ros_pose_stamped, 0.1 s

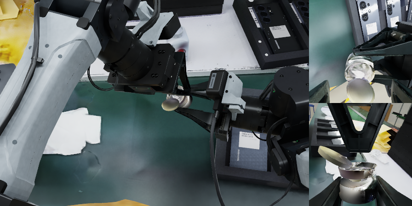R 318 9 207, 29 95 -8, 94 -26 22, 37. L 317 37 251, 5 -47 -88, -32 -85 43, 67. Camera 0 17 764, 49 7 -87, 2 -100 -7
right_pose: {position: {x: 0.3183, y: 0.0087, z: 0.2067}, orientation: {x: -0.539, y: -0.502, z: -0.585, w: 0.341}}
right_gripper: {position: 0.0370}
left_pose: {position: {x: 0.3172, y: 0.0373, z: 0.2515}, orientation: {x: 0.959, y: -0.151, z: 0.065, w: 0.233}}
left_gripper: {position: 0.0670}

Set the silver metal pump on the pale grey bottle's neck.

right_pose: {position: {x: 0.3183, y: 0.0087, z: 0.2067}, orientation: {x: -0.540, y: -0.501, z: -0.584, w: 0.340}}
right_gripper: {position: 0.0305}
left_pose: {position: {x: 0.3179, y: 0.0311, z: 0.2394}, orientation: {x: 0.958, y: -0.141, z: 0.077, w: 0.238}}
left_gripper: {position: 0.0661}
